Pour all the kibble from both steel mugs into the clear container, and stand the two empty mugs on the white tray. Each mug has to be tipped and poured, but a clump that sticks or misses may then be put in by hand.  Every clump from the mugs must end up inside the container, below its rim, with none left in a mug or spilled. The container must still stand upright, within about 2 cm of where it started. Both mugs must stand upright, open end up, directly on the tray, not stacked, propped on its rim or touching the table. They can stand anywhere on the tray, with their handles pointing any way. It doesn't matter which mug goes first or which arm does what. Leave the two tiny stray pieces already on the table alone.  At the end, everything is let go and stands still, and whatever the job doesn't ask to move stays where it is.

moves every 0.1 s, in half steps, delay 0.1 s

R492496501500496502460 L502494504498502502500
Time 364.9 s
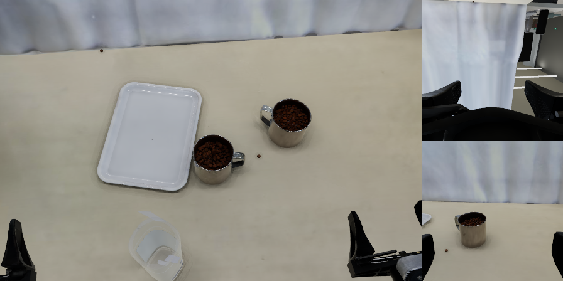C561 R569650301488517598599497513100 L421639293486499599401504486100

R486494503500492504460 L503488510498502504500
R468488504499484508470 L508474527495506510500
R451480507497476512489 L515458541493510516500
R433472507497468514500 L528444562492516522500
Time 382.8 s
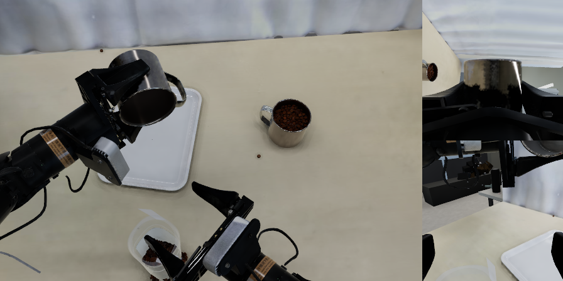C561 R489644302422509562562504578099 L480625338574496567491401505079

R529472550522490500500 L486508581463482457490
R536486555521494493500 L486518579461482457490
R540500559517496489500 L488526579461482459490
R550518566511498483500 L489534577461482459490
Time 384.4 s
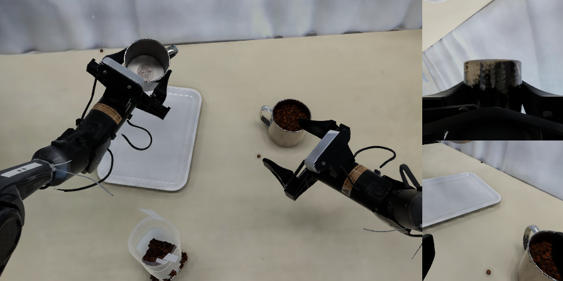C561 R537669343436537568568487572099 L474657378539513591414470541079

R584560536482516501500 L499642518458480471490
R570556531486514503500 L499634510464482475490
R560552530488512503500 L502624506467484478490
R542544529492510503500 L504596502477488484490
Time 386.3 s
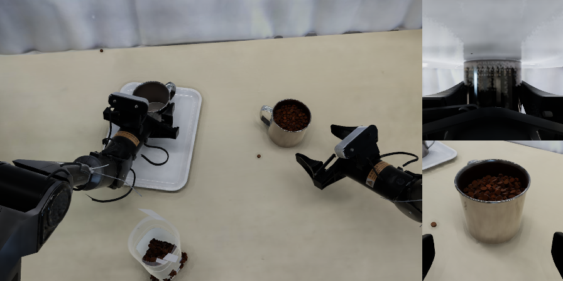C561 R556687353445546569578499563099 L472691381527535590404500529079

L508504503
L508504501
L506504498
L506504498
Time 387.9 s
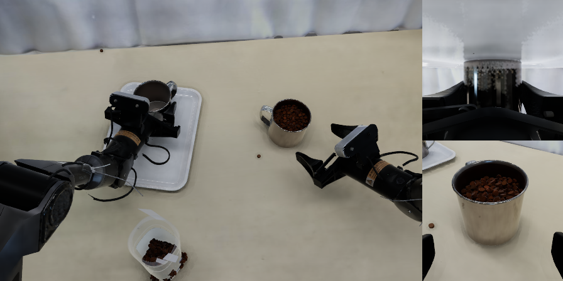C561 R556688354445546570578498563099 L472691381528534590404502529097

R465520544509500509500 L500504498
R458524551511502509500 L495498490
R458522553512502507500 L491494481
R463518547508502505500 L482472469500498500500
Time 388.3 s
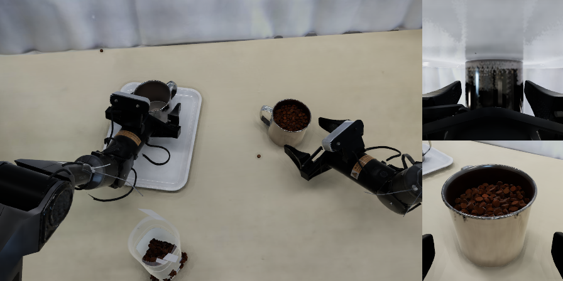C561 R550692361443540572578499562099 L472692380528535589405502530099

R465514542506500502500 L475444462
R474506530 L468418468506496498500
R480502523 L462410475508494497500
R485502517 L459412479508494497500
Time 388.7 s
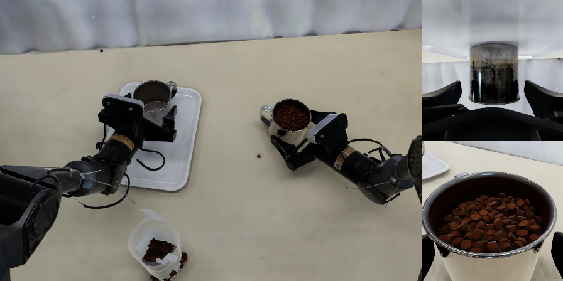C561 R544694367442537573578498563099 L470681375528533590404502529099

R491504513 L451416483506492496500
R495506508 L447420484504490498500
R496506506 L447422486504490498500
R498506502 L459448489500492500500
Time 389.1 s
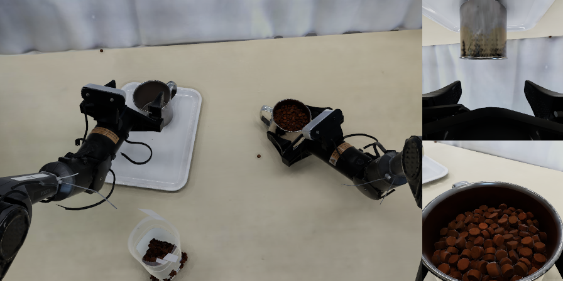C561 R543693369442536573578497563099 L465668373526527593404503526099

R498504500496502502460 L455452489500492500500
R500506500496502502460 L449450486500490502500
R500506500496502502460 L441438486500488500500
R502506498496502500460 L453452489500492500500
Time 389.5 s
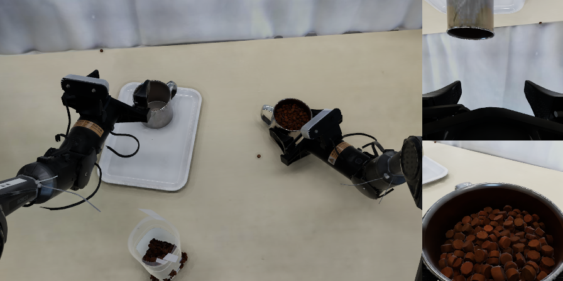C561 R543694369442536573578497563079 L458657372522523595402503521099

R502504498496502500460 L451454487500490502500
R502506498496502500460 L445452482500488502500
R500506498 L435444479500486502500
R502506498 L447458484500490502500
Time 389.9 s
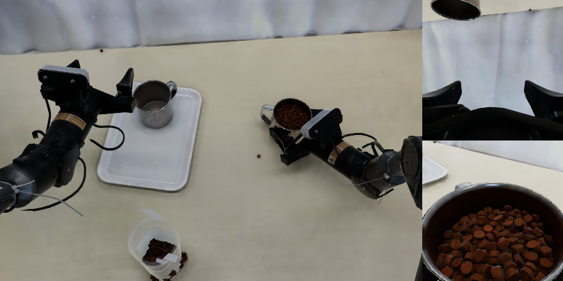C561 R543693369443536574578497563079 L452649371518521596402503518099

R502506498 L443460482498488502500
R500506498 L440458476498488502500
R500506498 L432448471498486502500
R498492498498500500490 L430446467500484502500
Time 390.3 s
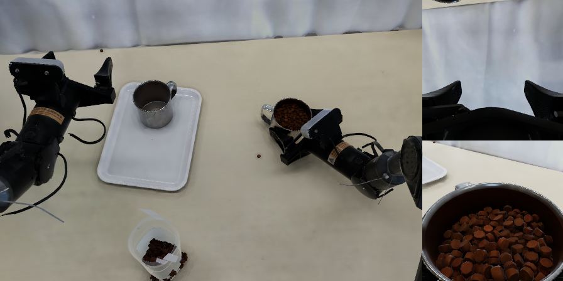C561 R543693369443536574578497562079 L442638369511519598401502511099

R496478498500498500490 L432450463500484502500
R476458494504492496490 L446466466498488504500
R459436491509484493490 L458478471498490502500
R459436491510484495490 L473494478496494502500
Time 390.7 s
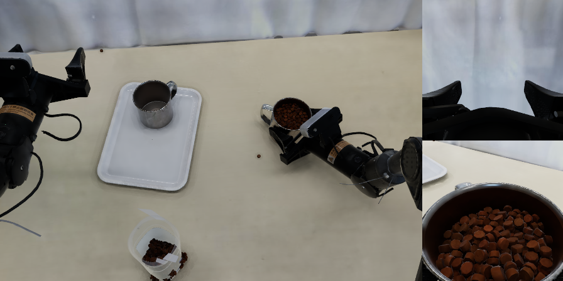C561 R542692369443538573577496563079 L435630365505516598400502505099

R447432486516480495490 L483502485496496502500
R439430484519478493490 L487508489494496502500
R441430486521478491490 L489508491496498502500
R433428481525474490490 L489508491
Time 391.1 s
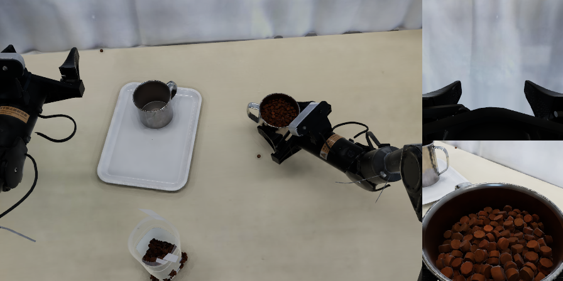C561 R532684367436536568569488572079 L434629364504517599400501504099

R429428479527472490490 L489506491
R437434482525474490490 L488504493
R433432477527472490490 L490504493
R432432475527472490490 L490504493
